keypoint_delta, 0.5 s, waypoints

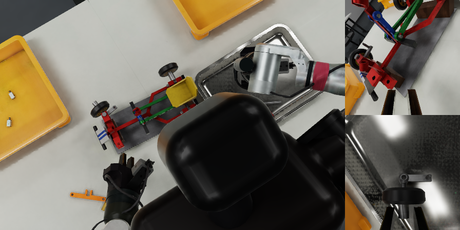R 223 1234 369, -1 96 29, 5 29 -96, 26. L -128 1201 91, 1 53 85, 76 54 -35, 16. Camera 1285, 0 98 18, 100 0 0

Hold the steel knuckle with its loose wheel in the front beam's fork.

R501464490499499501499499501 L500500500497498501504503498
